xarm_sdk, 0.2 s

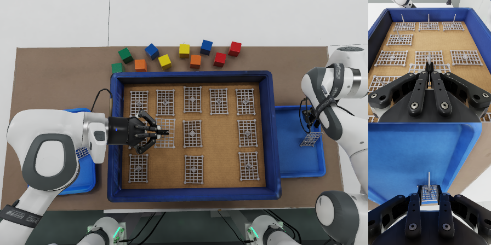R 516 -577 67, -64 -11 -76, 7 -99 9, 30. L 477 64 319, -2 -87 -49, -100 2 0, 4. Camera 442 4 868, 12 0 -99, -1 -100 0
right.set_servo_cartesian([516.0, -577.4, 66.7, 173.2, 39.8, -0.5])
right.set_gripper_position(288)
left.set_servo_cartesian([477.3, 63.8, 319.0, 179.6, -60.4, -90.6])
left.set_gripper_position(42)

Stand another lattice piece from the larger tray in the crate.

right.set_servo_cartesian([513.0, -576.6, 66.3, 173.5, 39.9, -0.4])
right.set_gripper_position(294)
left.set_servo_cartesian([476.4, 64.5, 317.0, 179.6, -60.3, -90.5])
left.set_gripper_position(0)
